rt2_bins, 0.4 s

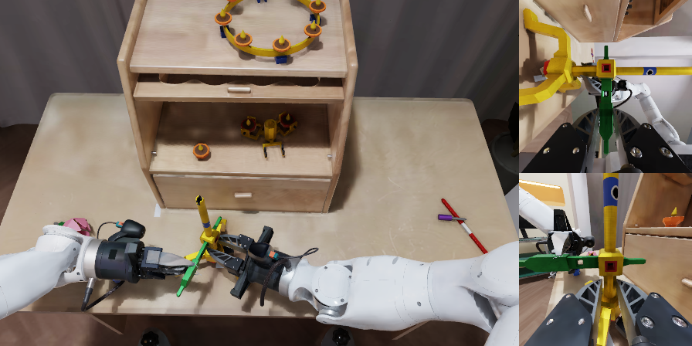R 394 50 93, 41 89 -18, 91 -42 0, 19. L 333 88 130, -8 -100 -1, 1 -1 100, 20. Camera 94 -45 861, 52 -1 -85, -1 -100 0

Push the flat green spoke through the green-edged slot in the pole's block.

0 128 128 128 128 128 128 201 136 124 128 128 128 128 255
